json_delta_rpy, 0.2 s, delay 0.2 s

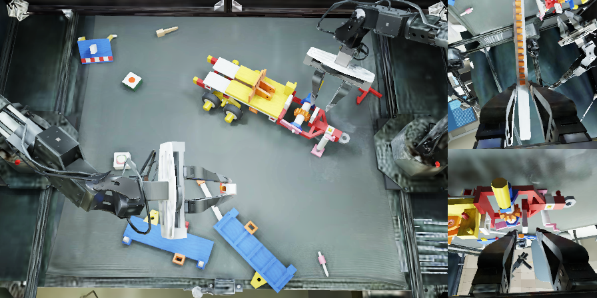R 78 -216 130, -46 24 -85, -47 -88 0, 26. L -174 1 310, 19 -85 -49, 96 5 28, 16. Camera -362 5 993, 35 0 -93, 1 -100 0

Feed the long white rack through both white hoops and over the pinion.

{"right": {"position": {"x": -2.4, "y": 1.0, "z": -4.3}, "grip": 0.44}, "left": {"grip": 0.00}}
